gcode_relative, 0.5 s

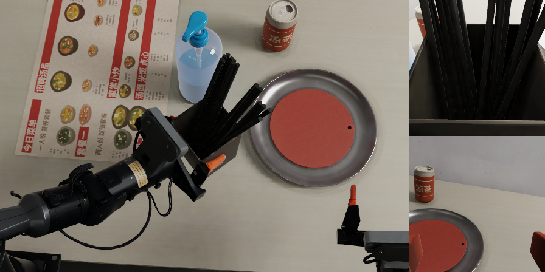R 182 -303 195, 99 2 -15, 5 -98 18, 100. L 251 2 175, 61 -66 -43, -74 -68 0, 85. Camera -11 -29 941, 33 3 -94, 9 -100 0

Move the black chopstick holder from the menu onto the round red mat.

T2 G91 G1 X18.9 Y-54.5 Z-4.2 A-0.4 B0.1 C-1.6 S69.0
